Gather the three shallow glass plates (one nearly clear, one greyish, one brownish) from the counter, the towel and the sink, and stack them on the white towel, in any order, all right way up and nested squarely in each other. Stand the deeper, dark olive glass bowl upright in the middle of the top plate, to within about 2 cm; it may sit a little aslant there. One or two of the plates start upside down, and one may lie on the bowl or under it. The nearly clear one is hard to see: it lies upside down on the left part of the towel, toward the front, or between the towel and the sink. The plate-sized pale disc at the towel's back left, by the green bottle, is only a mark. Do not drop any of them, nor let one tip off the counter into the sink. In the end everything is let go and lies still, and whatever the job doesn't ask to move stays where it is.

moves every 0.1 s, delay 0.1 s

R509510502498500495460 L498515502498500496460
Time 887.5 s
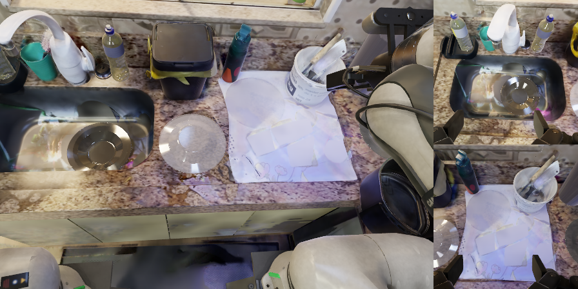C562 R583617348497588548600500507089e580568196 L401614335496587550600500509089e434569187

R519520505497501491460 L496529505497500491460
R528528508496501486460 L494542508495501487460
R526525509496502488460 L495535510497501489464
R528526510496502487461 L497536513497502488474
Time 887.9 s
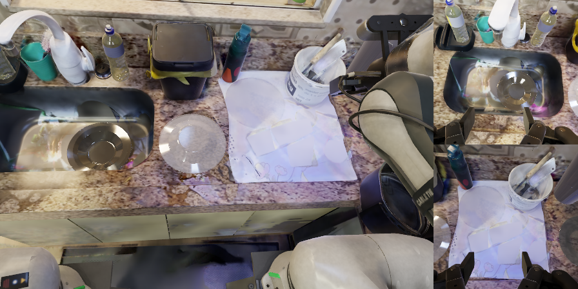C562 R586621348503589546600493507060e579566198 L399622335501589546599493511061e432566189

R531527511495502485471 L498537515497502487484
R535530511495502483482 L498542516497502486494
R529525510496502486493 L498534514498502489500
R529526510496502487500 L498536515498502489500
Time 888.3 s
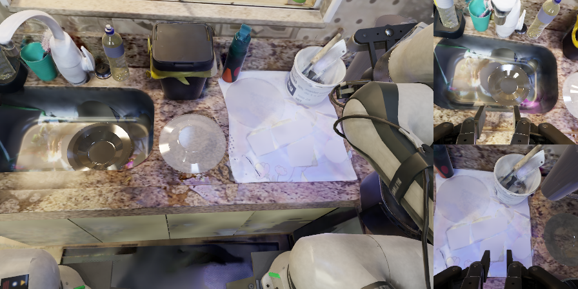C562 R595630350517589542597479507026e573560204 L397636337514590541597480511040e425558197

R530527511496503486500 L497537515498502488500
R533530511496503484500 L496541516497502486500
R527525510496503487500 L496533514498502489500
R527526510496502487500 L494534516498502489500
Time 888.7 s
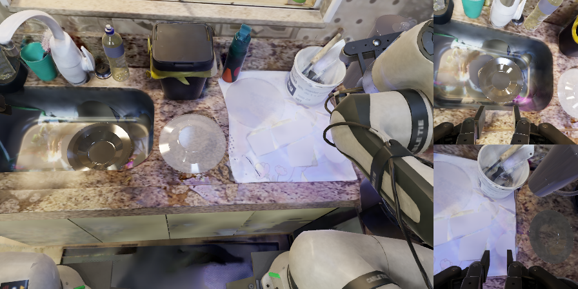C562 R601637352528588539594467506026e569554211 L396646338524589538595470511040e419552205

R529527511496502487500e486477546 L492535518497501489500
R532530512496502485500e485476554 L491539519497501487500
R526525510496502489500 L490532517497501491500
R525527511496502489500 L489535518497501491500
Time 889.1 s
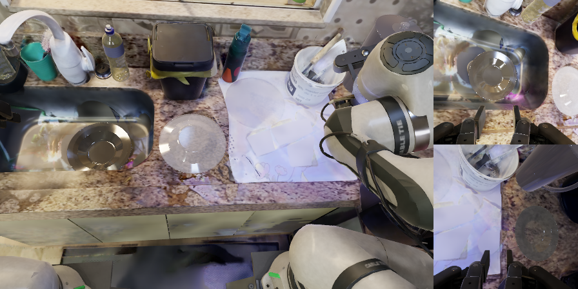C562 R609644354540585535589455507026e564549222 L396657339537587534590457512040e411547217

R527527512496502488500 L488537518496501490500
R531528515496502485500 L488543519496501489500
R525523515497502489500 L488535516496502492500
R525525517497502490500 L488537515495503492500
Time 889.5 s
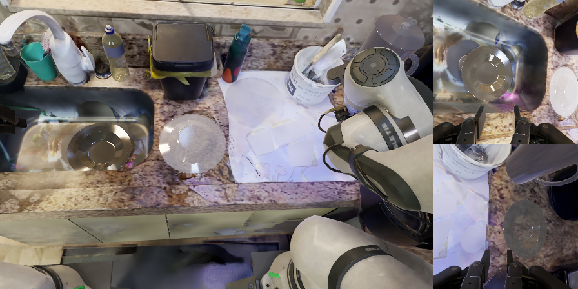C562 R616652354552579531582443508026e559545235 L394668342547582532584447514040e405543234

R527526518496502489500 L488538515495503490500
R530529519496502487500 L487543516495503489500
R523525517497502491500 L485537514495503493500
R525526518497502490500 L484542515495504495500
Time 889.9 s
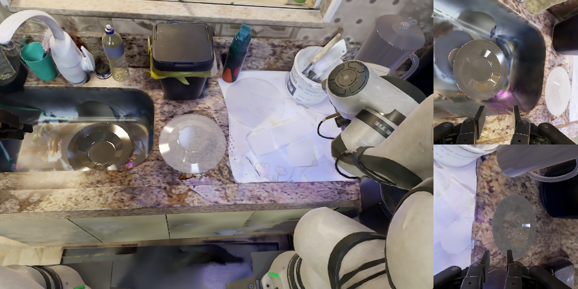C562 R623660356563573527574433509026e559542249 L393678344558576529575436517040e407543259

R529527518497502488500 L486545516495504494500
R532530519496502486500 L487549516495504492500
R524525518497502491500 L488541512496503494500
R522530518498502492500 L490543512497503494500
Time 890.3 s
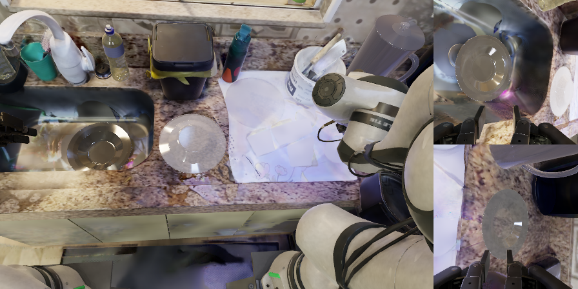C562 R631667358572566523565425512026e567541263 L391689347564573524571432519040e415550286

R522534518499502490500 L492543514499502494500
R523537516499502489500 L494542516500502493500
R518546515499502490500 L495544517500502495500
R513551515500502492500 L496545518501502496500
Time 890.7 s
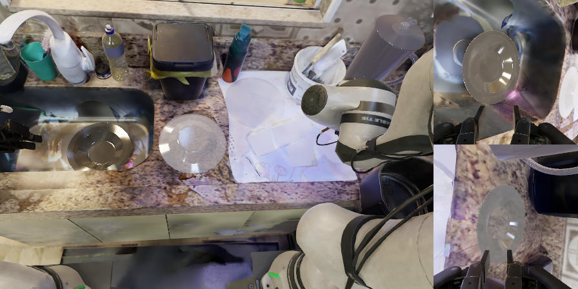C562 R637675360579558521556418513026e578543276 L389702348568571521567429521040e414562303

R509553514501501493500 L498544519501501497500
R505554514502501493500 L499543519502501497500
R503554513503500494500 L500542518502501498500
R502550511503501494500 L499538517503501498500
